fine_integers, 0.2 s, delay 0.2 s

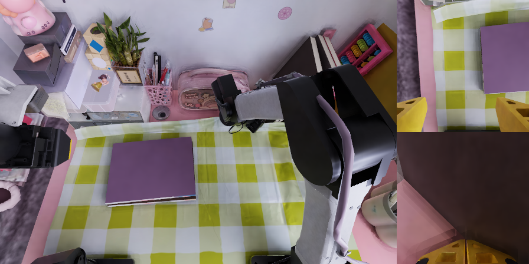R 431 -221 13, 44 -68 -59, -82 -58 5, 0. L 212 267 218, 32 0 -95, -1 -100 -1, 59. Camera 54 -7 562, 49 -2 -87, -2 -100 1
43053,-22053,1250,21948,-11011,10784,0,21242,26669,21787,-30955,182,-5136,5886

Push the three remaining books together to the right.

40923,-27598,1836,21311,-11118,10028,0,21288,26734,21857,-30925,147,-5218,5944
